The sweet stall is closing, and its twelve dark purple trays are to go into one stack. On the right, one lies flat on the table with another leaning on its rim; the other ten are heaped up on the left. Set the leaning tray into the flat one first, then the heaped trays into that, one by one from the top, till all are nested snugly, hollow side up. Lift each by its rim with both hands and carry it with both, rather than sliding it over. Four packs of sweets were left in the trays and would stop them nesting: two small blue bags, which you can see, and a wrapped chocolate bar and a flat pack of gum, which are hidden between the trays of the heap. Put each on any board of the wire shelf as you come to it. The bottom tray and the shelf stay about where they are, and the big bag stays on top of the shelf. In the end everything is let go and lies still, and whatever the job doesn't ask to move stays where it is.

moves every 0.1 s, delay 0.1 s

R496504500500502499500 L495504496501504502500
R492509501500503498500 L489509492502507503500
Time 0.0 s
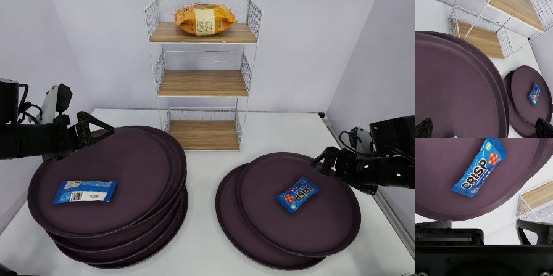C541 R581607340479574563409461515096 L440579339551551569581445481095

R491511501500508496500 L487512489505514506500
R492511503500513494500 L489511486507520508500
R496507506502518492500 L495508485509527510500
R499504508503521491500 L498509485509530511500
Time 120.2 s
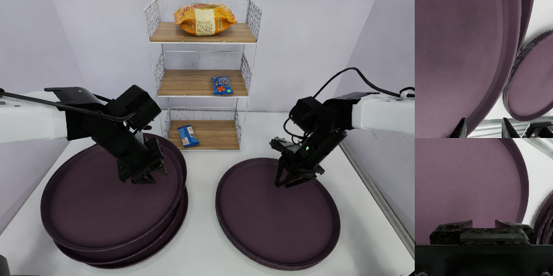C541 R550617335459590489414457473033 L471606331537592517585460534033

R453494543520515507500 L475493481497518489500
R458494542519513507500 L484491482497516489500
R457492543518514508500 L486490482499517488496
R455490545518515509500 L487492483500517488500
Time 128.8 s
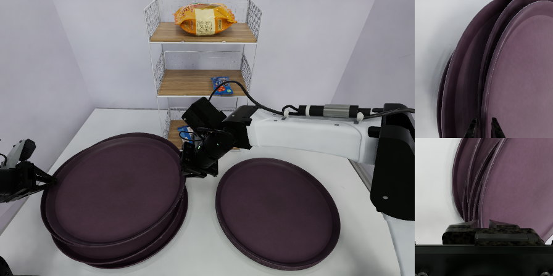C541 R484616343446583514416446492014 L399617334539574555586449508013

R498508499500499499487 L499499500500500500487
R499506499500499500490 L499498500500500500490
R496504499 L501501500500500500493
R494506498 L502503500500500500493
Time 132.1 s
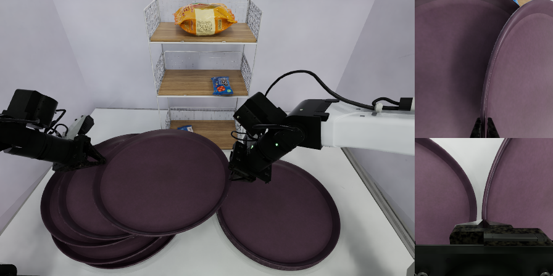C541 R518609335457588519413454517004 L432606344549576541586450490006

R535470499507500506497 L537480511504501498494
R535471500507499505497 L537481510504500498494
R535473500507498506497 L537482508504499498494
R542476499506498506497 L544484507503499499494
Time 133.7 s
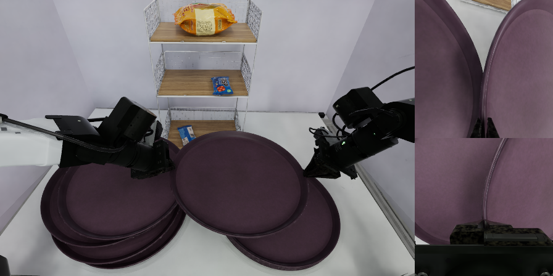C541 R565607337456588519413453514003 L479607340550575542585448493006

R526499497504489505497 L529499497503491500494
R522504500503487505497 L526504495503489500494
R520508503502485505497 L524506492503487501494
R526512506501483505498 L529509489503484501494
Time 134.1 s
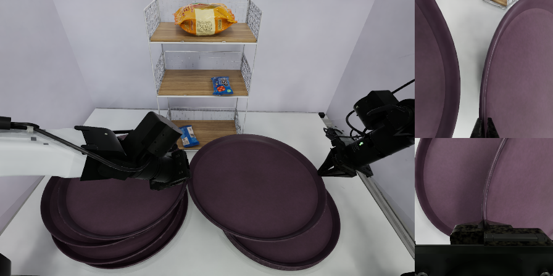C541 R576610339454587517412453506003 L490610335547575546585447499006

R519506503502485505498 L524504495504487501494
R517502506503484504498 L523503495505485500494
R515499510504483504498 L522501494506484500494
R516500513504482504498 L523502492506482500494
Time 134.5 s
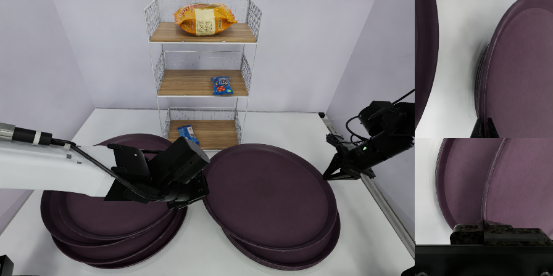C541 R584617343452587510412452497003 L499617329541576550585448509006

R514505513503479504498 L525507488505480500494
R512507512502479504498 L524509485504479501494
R507500509503482504498 L517503490504482501494
R504500508502483504498 L513503491504483501494
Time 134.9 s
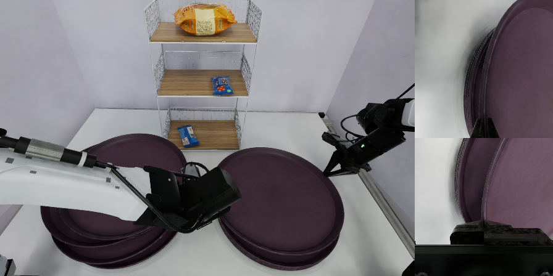C541 R589624350450587504414452482003 L508623323532575557583448522006

R501498506502484504498 L508501493504485501494
R500496506502485504498 L507500495504485501494
R498498502502488504498 L503502498504488502494
R497497498501490504498 L499502501504490502494
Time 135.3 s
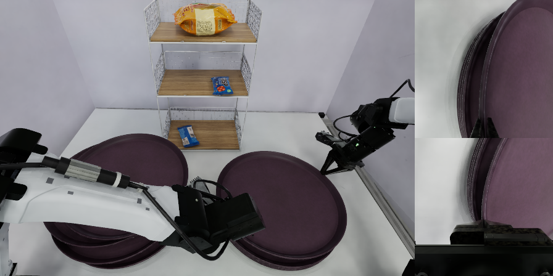C541 R591629355450586498418451471003 L513628318525575561579447532006

R497496496501492504498 L497501504504492502494
R497493496501493503498 L495498507504493503494
R497492495501495503498 L494498509504494504494
R497492495501496503498 L493498510504495504494
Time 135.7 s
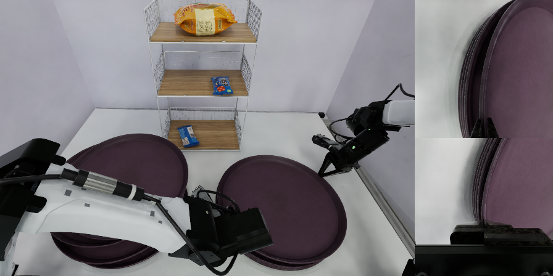C541 R591632356449586496419451467003 L515631315524575562577446535005

R497493494501496503498 L493498511504496503494
R497496494501496503498 L493500511504496503494
R497496494501497503498 L492502511504497504495
R497495493501497503498 L491500511504497504494
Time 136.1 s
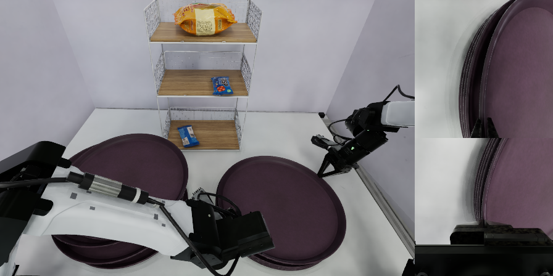C541 R591633356449586495420451466003 L515632315523575563577446536005

R497493491500497503498 L491499511504497504494
R496492490500497503498 L491497510503497504495
R496492490500497503498 L491497510503497504495
R496492490499497503498 L491497510503497504495
R497493490499497503498 L491497510503497504494
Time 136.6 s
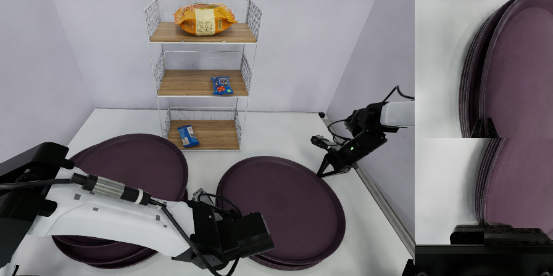C541 R591634357449586496420451466003 L515633315523574563576446536005

R497493492500497503498 L491497510503497504495
R497493492500497503498 L492497510503497503495
R497493491500497502498 L493497509503497503495
R498493491 L494497508502498502495
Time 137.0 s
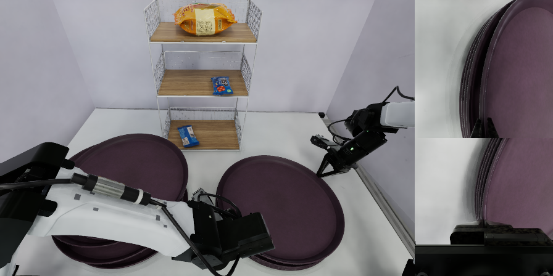C541 R590634357448585496421451464003 L515633315522574563577447535005

R498493491 L494497508502498502495
R498494492 L495498508502498501494
R498496492497499501497 L495498507
R498499492496500501497 L496499506
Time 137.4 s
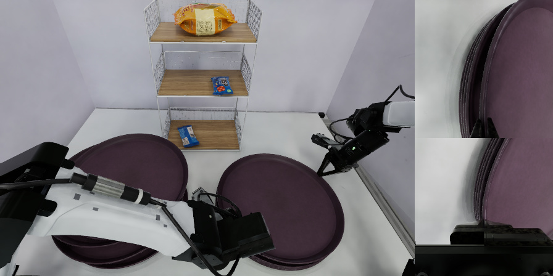C541 R590632357448585498422451462003 L515632316522573565577447535006

R498500492495500501497 L496500505
R498500492495500501497 L496500505
R499500492495501501514 L495500504500498501514
R500500493495501501513 L494499504500498501510
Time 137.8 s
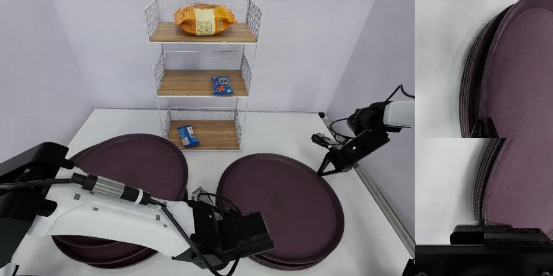C541 R590632357448585498422451460004 L514632316521573565577447535006

R503499496495502501525 L494497502500499500523
R508501506497506499515 L503495492499502497513
R511500513499507497514 L508492482498505495514
R513497518500508496505 L508489479497506495505
